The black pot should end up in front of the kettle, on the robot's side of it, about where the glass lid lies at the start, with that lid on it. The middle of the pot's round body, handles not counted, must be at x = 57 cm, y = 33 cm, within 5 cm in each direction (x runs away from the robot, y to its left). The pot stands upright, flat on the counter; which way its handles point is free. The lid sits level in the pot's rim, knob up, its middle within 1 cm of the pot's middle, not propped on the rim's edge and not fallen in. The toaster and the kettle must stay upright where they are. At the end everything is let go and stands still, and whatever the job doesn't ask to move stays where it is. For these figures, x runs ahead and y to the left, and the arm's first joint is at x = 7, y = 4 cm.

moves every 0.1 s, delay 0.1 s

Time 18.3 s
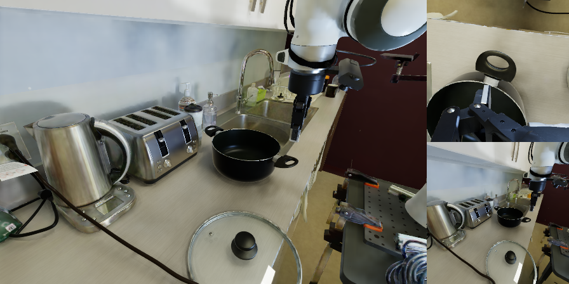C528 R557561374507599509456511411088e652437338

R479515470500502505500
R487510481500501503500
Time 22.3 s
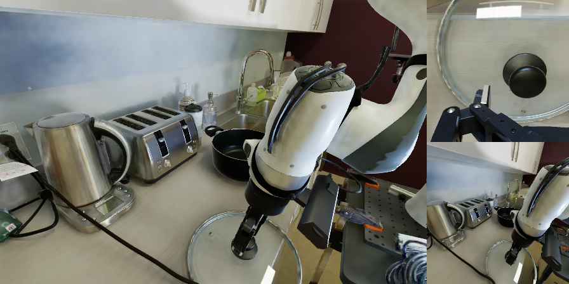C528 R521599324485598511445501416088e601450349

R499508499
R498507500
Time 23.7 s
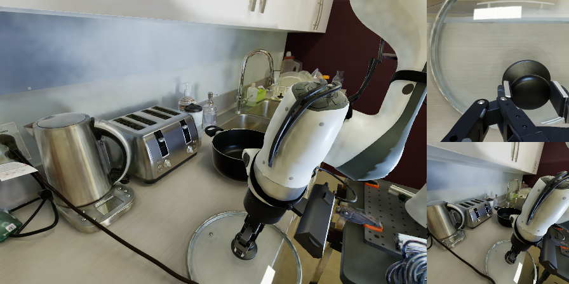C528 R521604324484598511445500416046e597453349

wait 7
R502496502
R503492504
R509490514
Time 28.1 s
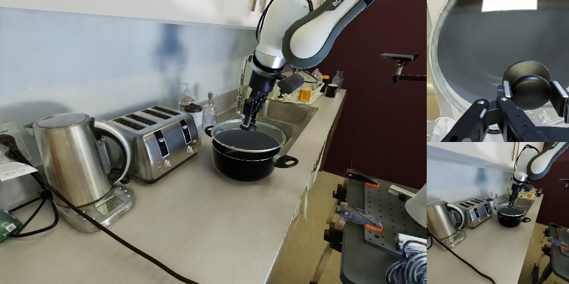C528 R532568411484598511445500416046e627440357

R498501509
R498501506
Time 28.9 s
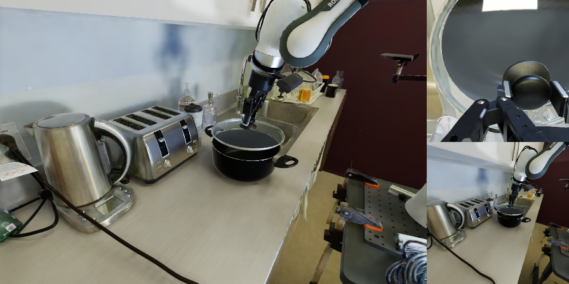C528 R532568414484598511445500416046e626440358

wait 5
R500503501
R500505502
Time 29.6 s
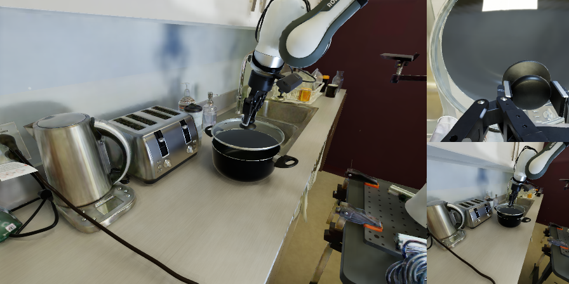C528 R531568414484598511445500416046e626440358

R500506502
R500506502
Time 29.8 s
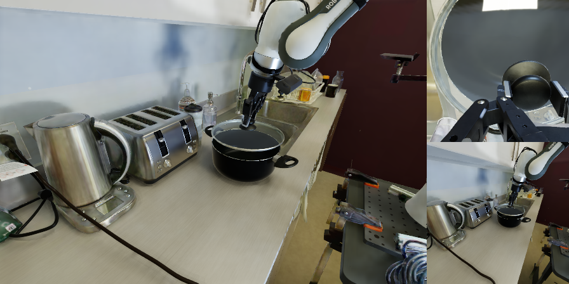C528 R532570414484598511445500416046e625440358

R500506502
R500506502
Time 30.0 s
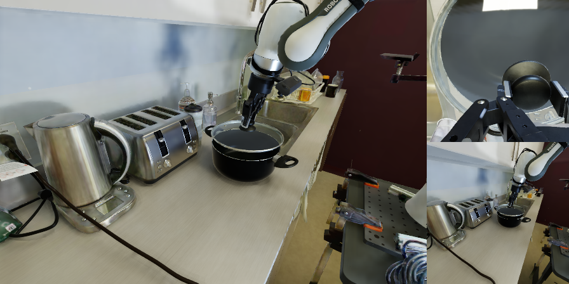C528 R532571415484598510445500416046e624441359

R500506502
R500506503
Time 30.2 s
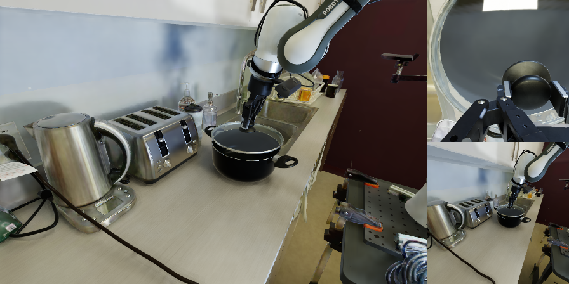C528 R532572415484598510445500416046e623441360

R501505503
R501506502
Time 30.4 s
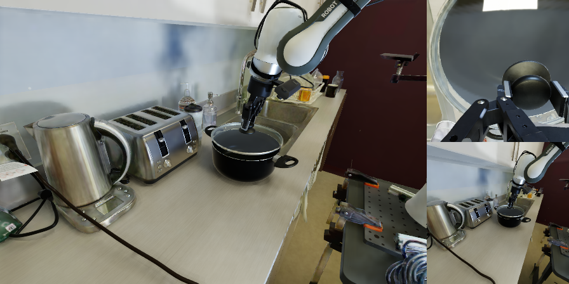C528 R532573415484598510445500416046e623441360

R500506501
R500506501
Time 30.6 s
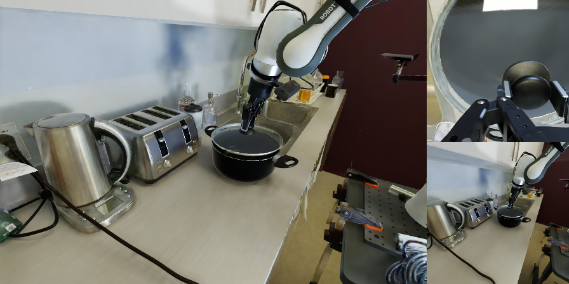C528 R532574416484598510445500416046e622442361

R500506501
R500506501
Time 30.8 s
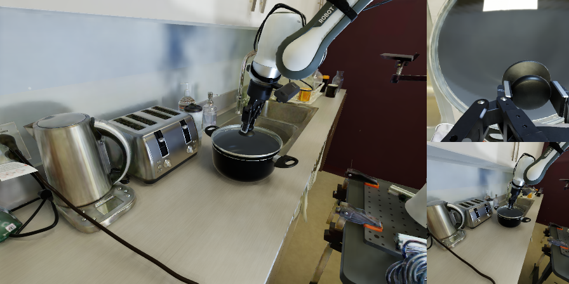C528 R532576416484598510445500416046e621442361

R500506500
R500507500
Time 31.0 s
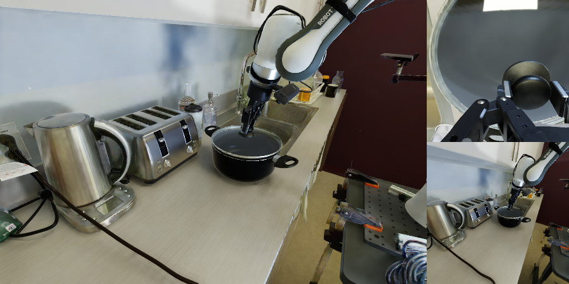C528 R532577416484598510446500416046e621443362

R501507500
R501506500
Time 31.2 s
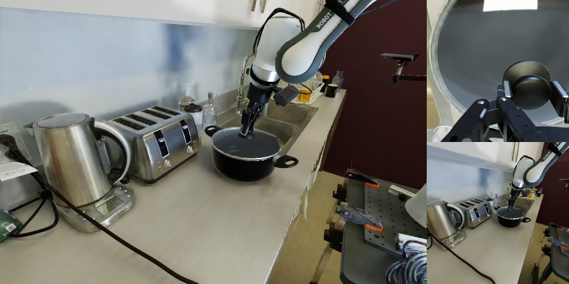C528 R532578416484598510446500416046e620443363

R500506501
R500506501
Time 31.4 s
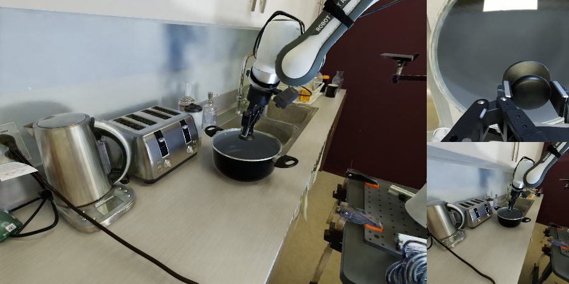C528 R532579416484598511446500416046e619443363

R500507500
R501507499
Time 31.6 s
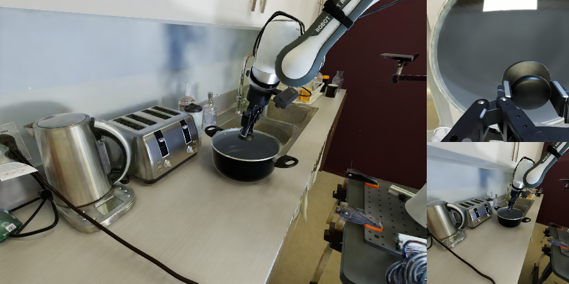C528 R531580416484598511445500416046e619443363

R500500500
hold
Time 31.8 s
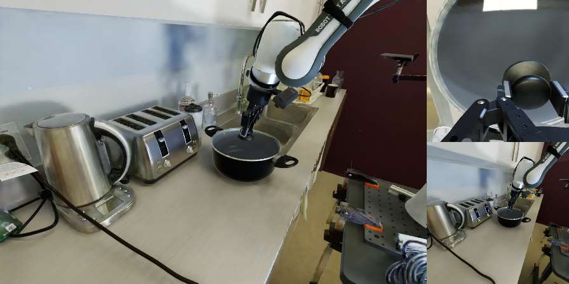C528 R531580416483598511445500416046e619443363

hold
hold
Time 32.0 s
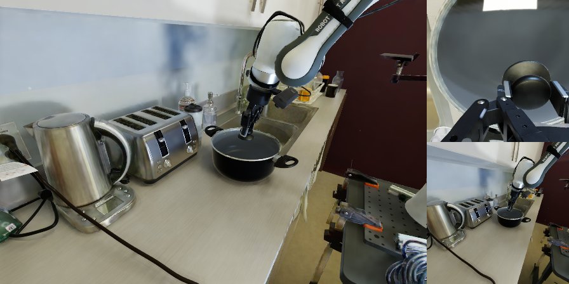C528 R531579416484598511445500416046e619443363

hold
R500501500500500500518
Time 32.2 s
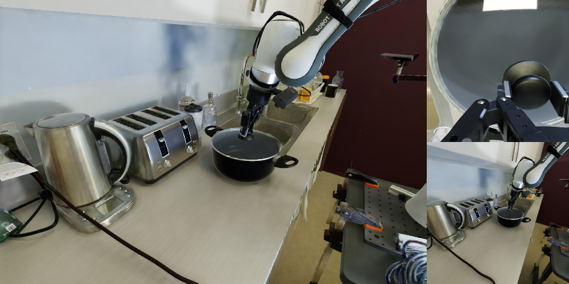C528 R531579416484598511445500416046e619443363

R500500500500500500518
R500500500500500500518
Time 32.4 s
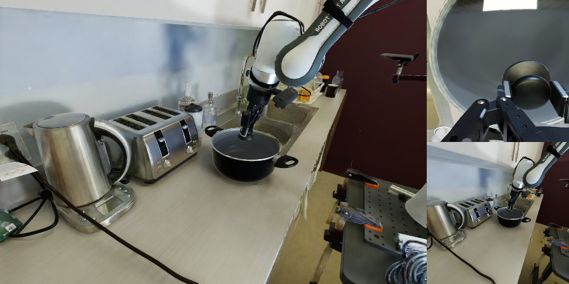C528 R531579416484598511445500416049e619443363

R501501499500500500511
R502502499
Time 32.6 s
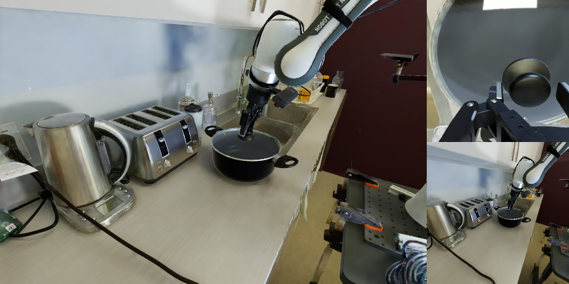C528 R531579416484598511445500416063e619443363

hold
hold
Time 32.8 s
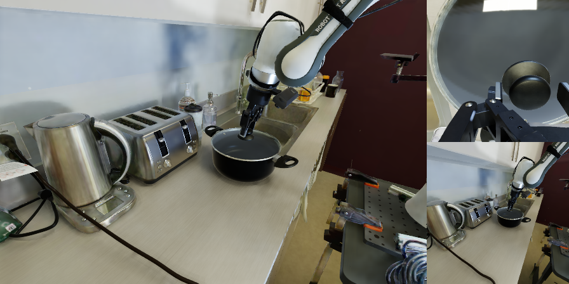C528 R531580416484598511445500416064e619443363

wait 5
R500491500500495499500
R500482500500491499500
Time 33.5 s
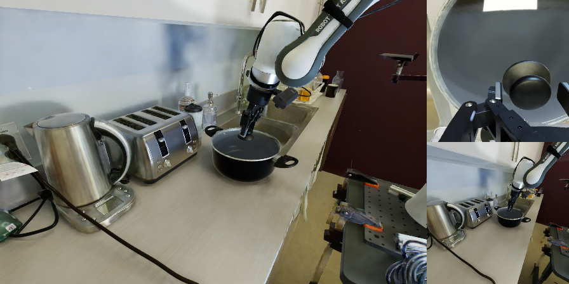C528 R531579416484598511447500415064e619443363

R503473497500487498500
R505473494500484497500
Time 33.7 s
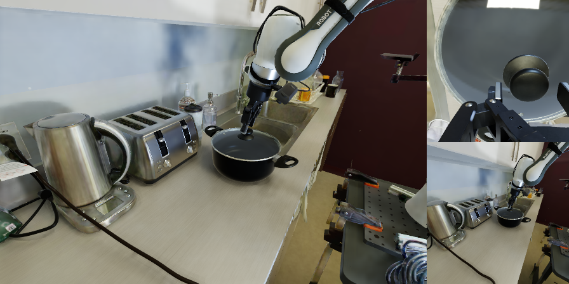C528 R531575416484598510454502411064e621442362

R510484487499483497492
R515493484499482497492
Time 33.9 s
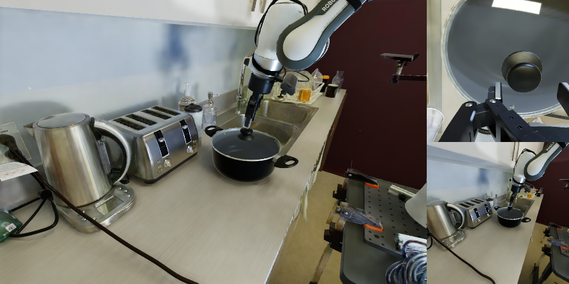C528 R533570415485598509466503406063e625441359

R519500480499482497488
R519500479500483497494
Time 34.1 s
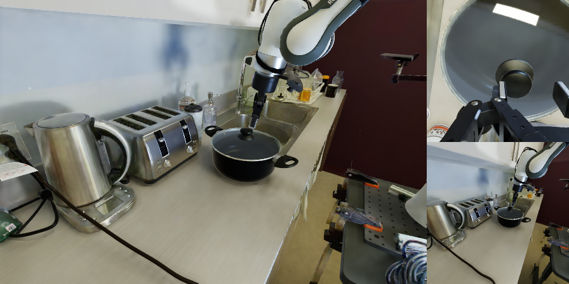C528 R536569411486599506479503402055e628440357

R518500479500483497489
R518500479500483498494
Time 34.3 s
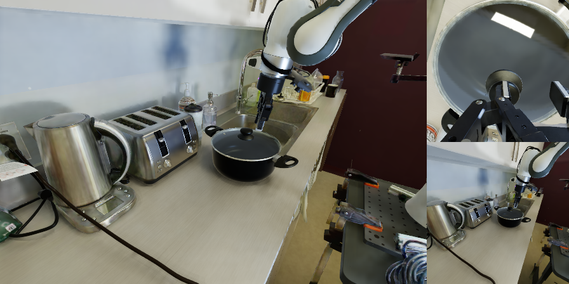C528 R540570407488599505492504400049e630439354

R519500479499483498487
R519500479499482497493
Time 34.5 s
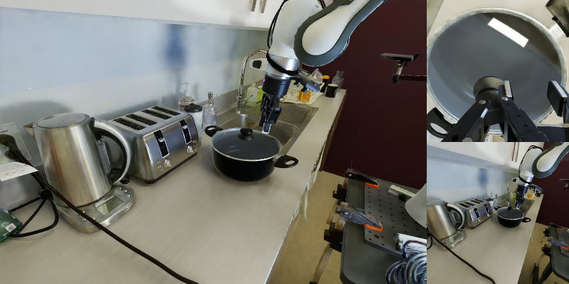C528 R544570403489599504506504400044e633438352

R518500479499482497488
R518501479500483497494
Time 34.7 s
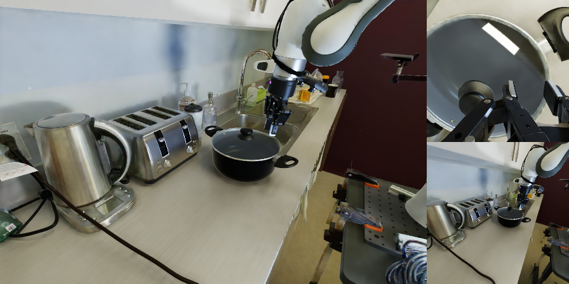C528 R548570399491600502520504402036e636437349

R519503479500483498490
R519505479500482498495
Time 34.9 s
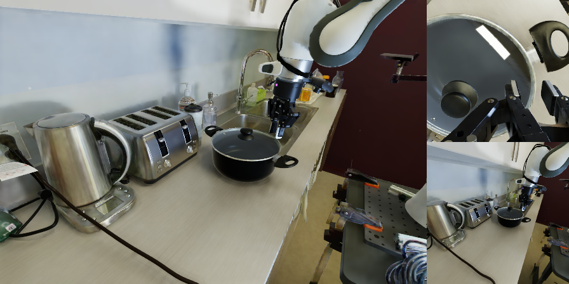C528 R551571395493600501532504405030e639437347

R518509481500482497493
R517512481500483497500
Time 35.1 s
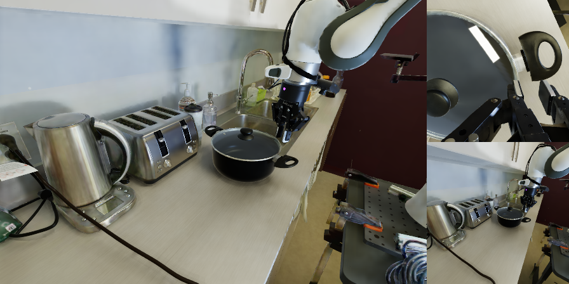C528 R555572390495600501545503411025e641437345

R510507489500491499500
R508507492500493500500
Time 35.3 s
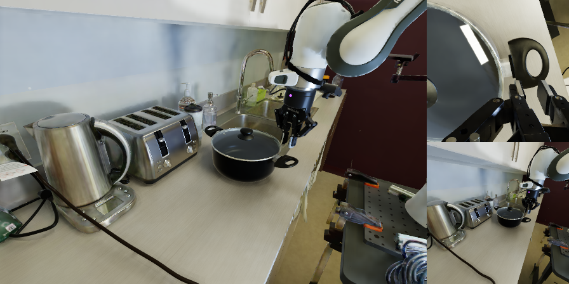C528 R559575387497600501555502416022e642436345

R508509491499491499500
R509513489499491498500
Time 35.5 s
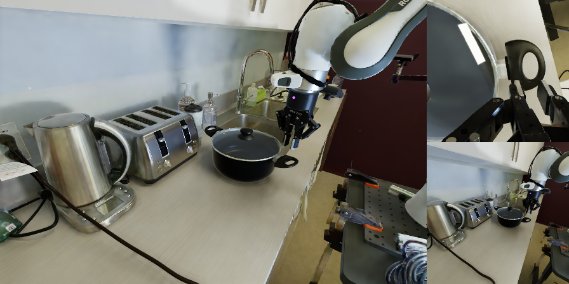C528 R560576386497600500560502420022e643436345

R505510493500493499500
R503505497500496500500
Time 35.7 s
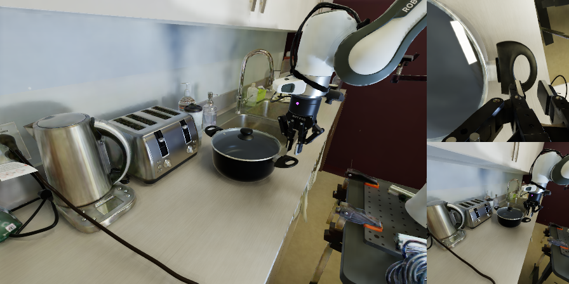C528 R562579383499600500564501424022e642436345

R502504496500497500500
R503505496500497500500
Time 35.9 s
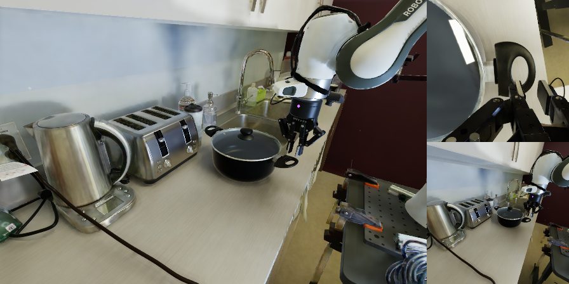C528 R563580383499600500566501425022e642436345

R503506496500497499500
R503506497500496499500
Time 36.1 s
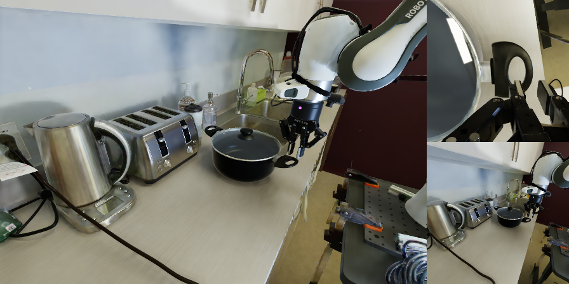C528 R563581382499600500568501427022e641437345

R502505496499496500500
R502505496500497500500
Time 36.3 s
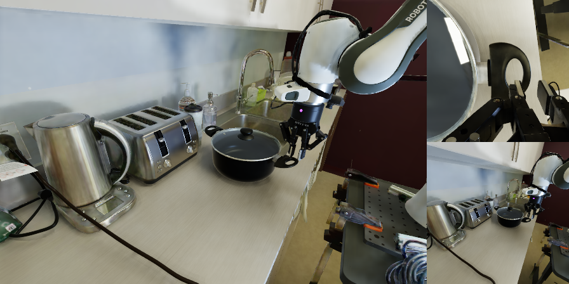C528 R564582382500600500570500429022e641437346

R502504497
hold
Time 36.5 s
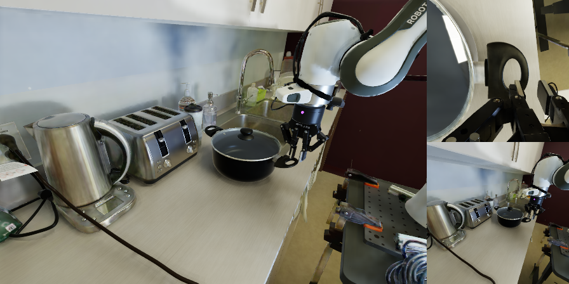C528 R565583381500600500572500430022e641437346

hold
hold
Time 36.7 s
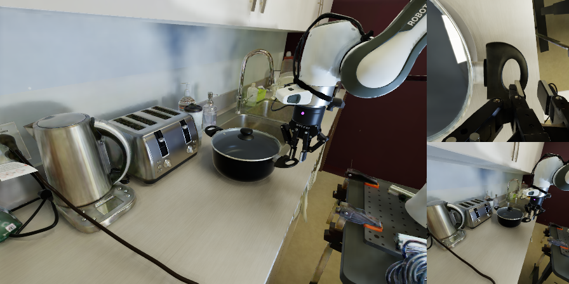C528 R565583381500600500572500430022e640437346

R500502501
R501505502
R501506502
R501506502
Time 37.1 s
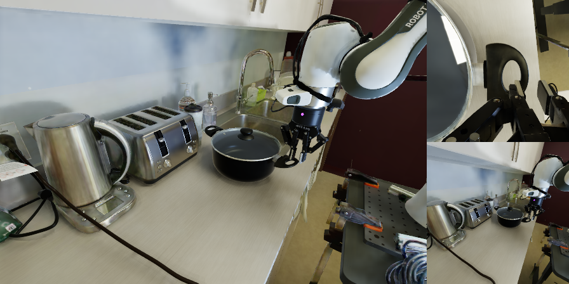C528 R565584381500600500571500430022e639437346

R502505503
R502505503
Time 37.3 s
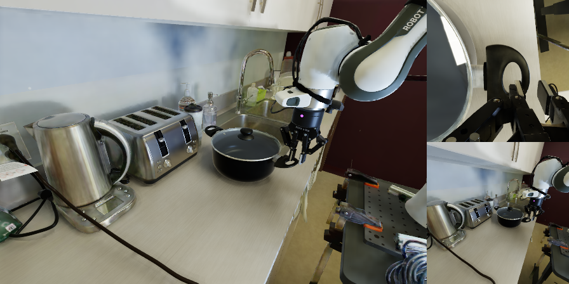C528 R565585381500600500572500430022e638437347

R502506502
R501507501
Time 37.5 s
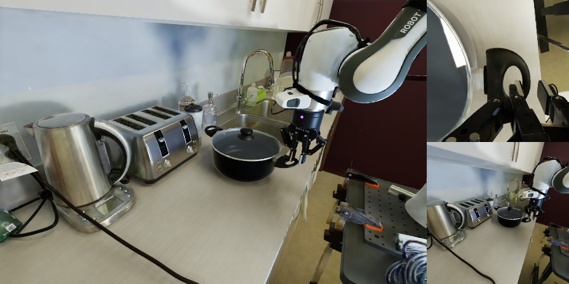C528 R565586382500600500572500430022e637437348

R501506501
R500506502
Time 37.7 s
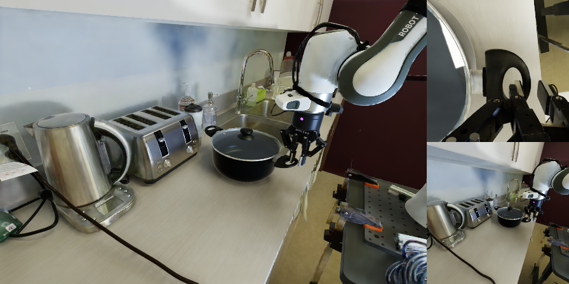C528 R566588382500600500572500430022e636437349

R500506501
R500506501
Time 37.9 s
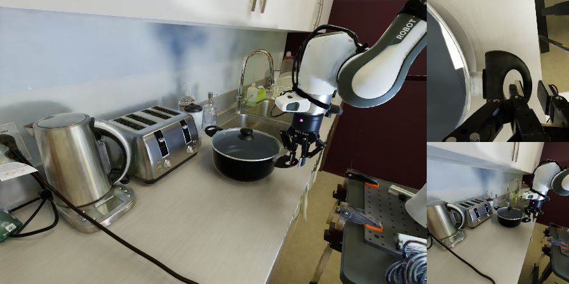C528 R566589382500600500572500430022e635437349

R500506501
R500506501
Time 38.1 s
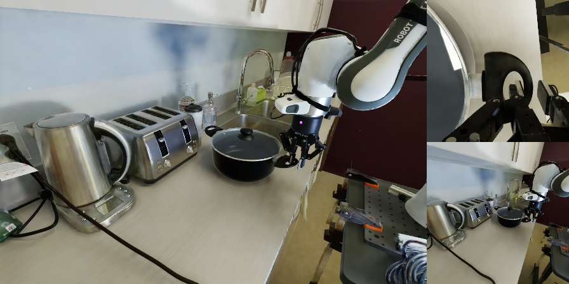C528 R566590382500600500572500430022e633438350

R500506501
R500506501
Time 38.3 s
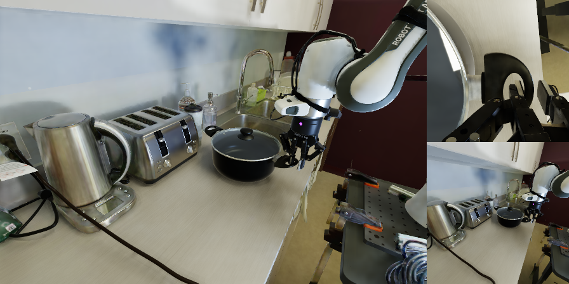C528 R566591382500600500572500430022e632438351

R500506501
R500505500
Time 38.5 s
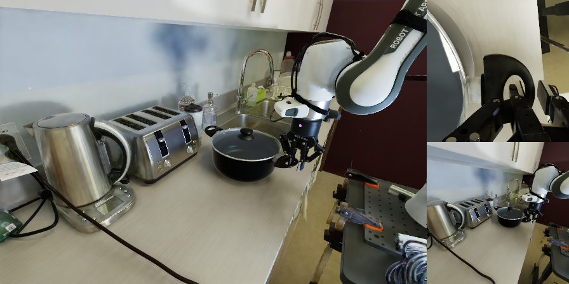C528 R566593382500600500572500430022e631438352

R500503501500499500478
R499500501500499500478
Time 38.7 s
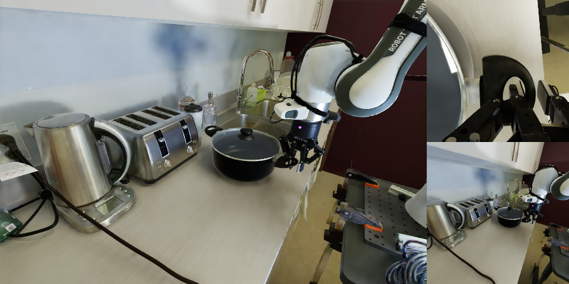C528 R566594382500600500572500430020e630438352

R500500501500500500482
R501500500499500500487
